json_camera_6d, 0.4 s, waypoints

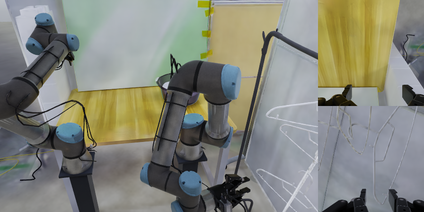R 353 318 895, 92 -20 33, 13 97 20, 42. L -555 -237 1277, -9 52 85, -98 8 -16, 88. Camera 871, 0 -86 -51
{"right": {"position": [0.353, 0.318, 0.895], "rotation": [0.359, 0.146, -0.922, 0.132, 0.970, 0.205], "gripper": 0.042}, "left": {"position": [-0.555, -0.237, 1.277], "rotation": [0.150, 0.853, -0.499, -0.984, 0.081, -0.157], "gripper": 0.088}}

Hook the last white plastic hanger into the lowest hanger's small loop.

{"done": true}
